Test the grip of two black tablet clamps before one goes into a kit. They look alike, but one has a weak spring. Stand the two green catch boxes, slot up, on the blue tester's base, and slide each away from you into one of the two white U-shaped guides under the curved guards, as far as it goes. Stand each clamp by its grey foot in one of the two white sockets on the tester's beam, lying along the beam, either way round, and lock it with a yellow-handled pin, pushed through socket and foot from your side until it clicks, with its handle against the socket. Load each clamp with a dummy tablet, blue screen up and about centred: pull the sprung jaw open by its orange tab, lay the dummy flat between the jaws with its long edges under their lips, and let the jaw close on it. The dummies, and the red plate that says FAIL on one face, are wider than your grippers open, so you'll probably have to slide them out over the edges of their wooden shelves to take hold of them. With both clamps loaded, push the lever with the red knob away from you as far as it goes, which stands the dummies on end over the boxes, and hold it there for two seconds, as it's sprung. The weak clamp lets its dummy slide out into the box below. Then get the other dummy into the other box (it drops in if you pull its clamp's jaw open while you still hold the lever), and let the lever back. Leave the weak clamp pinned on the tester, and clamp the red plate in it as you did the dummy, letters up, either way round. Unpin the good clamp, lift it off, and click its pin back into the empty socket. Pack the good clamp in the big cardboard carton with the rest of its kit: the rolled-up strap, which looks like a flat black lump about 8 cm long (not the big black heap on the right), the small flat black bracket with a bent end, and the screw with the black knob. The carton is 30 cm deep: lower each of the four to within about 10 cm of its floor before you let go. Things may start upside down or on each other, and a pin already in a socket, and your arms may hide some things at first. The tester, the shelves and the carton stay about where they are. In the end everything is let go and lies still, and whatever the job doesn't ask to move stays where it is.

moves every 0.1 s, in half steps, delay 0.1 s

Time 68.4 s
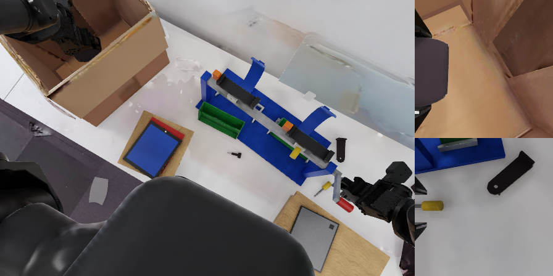C579 R614726254487598515565520426034e608617186 L401710369488597520597507525077e403589305

R500500518485502510500 L501544502497500499490
R501498515488502507500 L500536500
R506498511 L500530500
R505498509 L503524501
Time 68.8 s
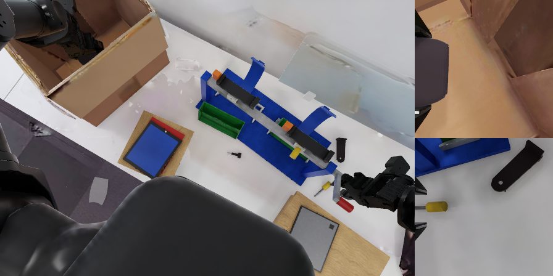C579 R614726255481598506562517423034e607620194 L400717369489598519597507525077e409596307

R503500505 L503518501
R502498504 L504514500
R502498504 L504514500497500499490
R502498504 L505512502
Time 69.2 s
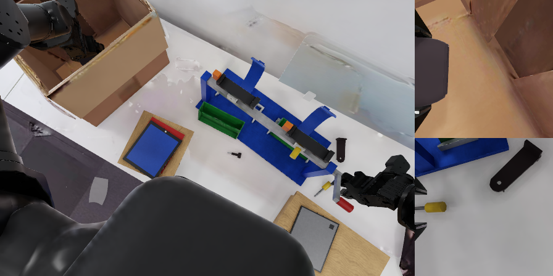C579 R614726255481598505562516423034e606620195 L400721369488598518597507525077e411600307

R505498504 L505512502e502520495
R505498504 L504512500e499520494
R503500505 L504508500
R502500504
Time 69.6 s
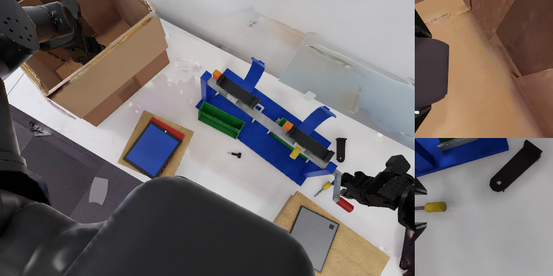C579 R614726255481598505562516423034e606620195 L400723370488598518597507525077e413604307

R502498504 L507500501
R502498504 L507500501
R504500503 L507500501
R504500503 L507500501
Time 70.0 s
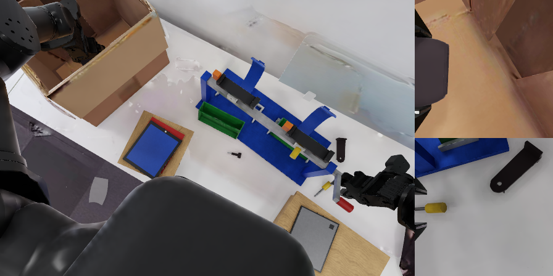C579 R614726255481598505562517423034e606620195 L400724370488598518597507525076e413604307

R504500503 L507500501
R504500503 L507498501
R504500503 L504498500
R502498504
R502498504
R504500503
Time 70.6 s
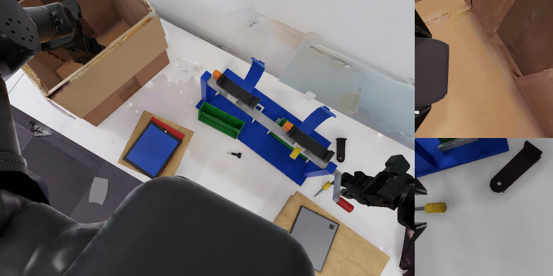C579 R614726256481598506562517423034e606620195 L400724369488598517597507524076e413604307

R504500503
R504500503
hold
hold
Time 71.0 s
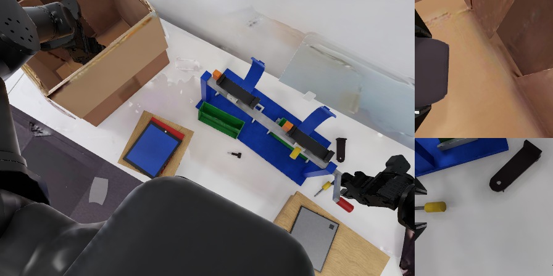C579 R614726255481598505562516423034e606620195 L401724369489598518597507525076e413604307

R502498504
R502498504
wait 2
R497518504 L500500500499500498531
R492536506 L500500500499500498531
R491538505 L502472499503500501523
R494532501 L505444493503500501506
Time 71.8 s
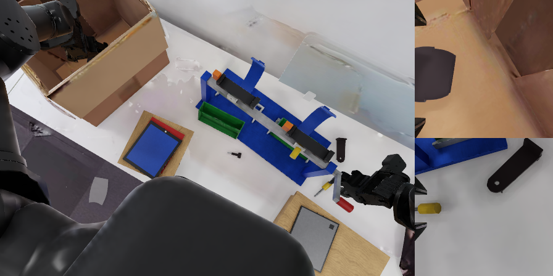C579 R613730257481598506562517424034e605622198 L400722370489598518597507525103e412603306

R496530500500500500500 L507426496
R496518502 L510452502
R496520500 L512454501504502498500
R496526502 L505440493
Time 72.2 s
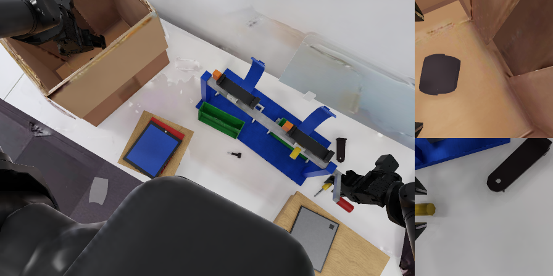C579 R612735257481598506562517424034e602624201 L401711369489597519597506525107e402592304

R495530503 L507426496504500498500
R496518502 L509452500
R501504502 L509454500504500498500
L503440494
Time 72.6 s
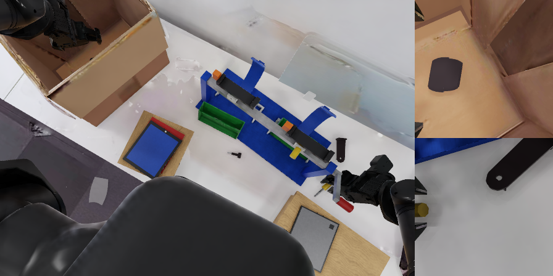C579 R611740257481598506562517424034e600626204 L401699368488597521597506525107e394586299

L509428495504500498500
L510454502e468502469
R502500499500498500465 L512452501504500498500
R500500500500498500465 L506440494503500501500
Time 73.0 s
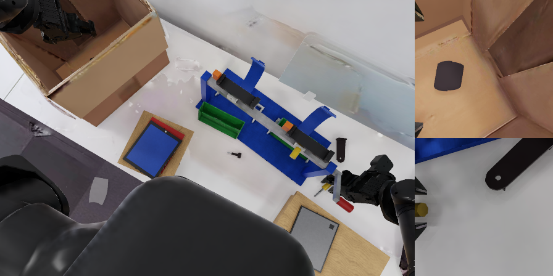C579 R612739257481598506562517424028e600626204 L402688367487597522597507525107e386584292

R498500501500500500477 L511428499
R498502501500500500483 L511452503
R498500501500500500483 L509452504505500497500
R498500501500500500483 L504438495
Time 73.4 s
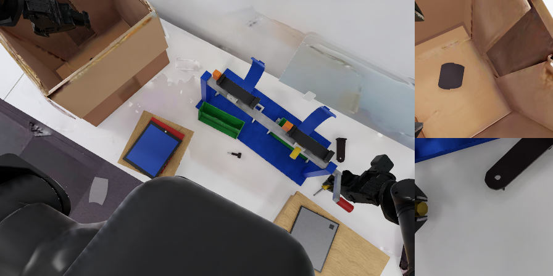C579 R612739257481598506563517424017e600626205 L402677366487596524596507525107e381586286

L508426498506502499500
L508452502
L516456496
L520442487504502498500
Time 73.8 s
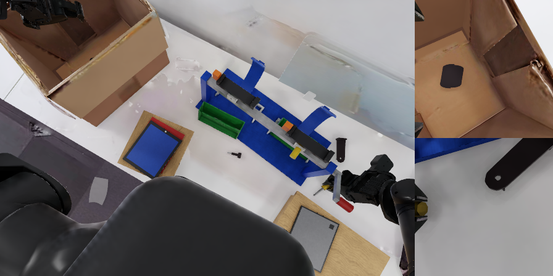C579 R612739257481598506563517424017e600626205 L403666365487596526597507525107e378589280

L527432488507504496500
L542454478507506496492
L559474471507508496492
L564486464507508496494
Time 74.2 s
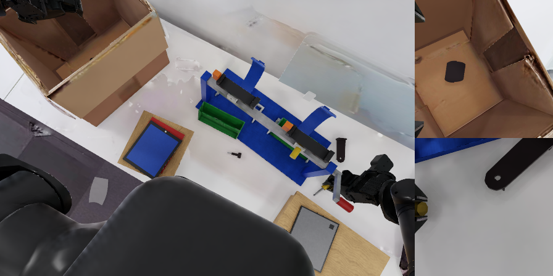C579 R612739257481598506563516424017e600626205 L410655361488595530597505523103e375592276

L541490476505506497500
L541494476504506498494
L552492470505506497494
L565492461507508496495
